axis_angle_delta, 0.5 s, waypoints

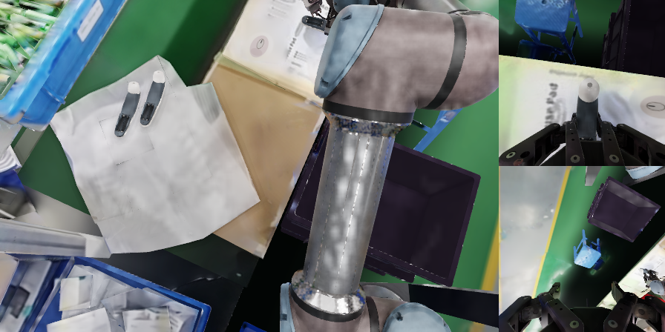R 373 -303 533, 49 -1 -87, -1 100 -1, 88. L 789 274 30, 1 0 -100, -96 28 -1, 33. Camera 111 487 912, 27 2 -96, 2 -100 -1

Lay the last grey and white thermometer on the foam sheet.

left position: -1.9 3.7 7.8; rotation: 0.01 0.10 1.00 5.6; gripper: 0.0
